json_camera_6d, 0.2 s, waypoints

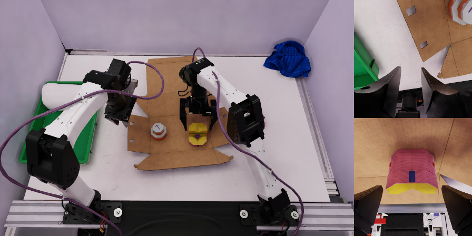R 81 31 1007, 1 70 71, 100 -1 0, 92. L -197 14 923, 7 30 95, 96 24 -14, 31. Camera 943, 0 -52 -85
{"right": {"position": [0.081, 0.031, 1.007], "rotation": [-0.011, -0.711, 0.703, 1.000, -0.011, 0.004], "gripper": 0.092}, "left": {"position": [-0.197, 0.014, 0.923], "rotation": [0.267, -0.923, 0.276, 0.961, 0.236, -0.142], "gripper": 0.031}}

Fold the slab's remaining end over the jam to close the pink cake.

{"right": {"position": [0.082, 0.034, 1.011], "rotation": [-0.019, -0.701, 0.713, 1.000, -0.025, 0.001], "gripper": 0.093}, "left": {"position": [-0.197, 0.014, 0.923], "rotation": [0.267, -0.923, 0.276, 0.962, 0.235, -0.141], "gripper": 0.032}}
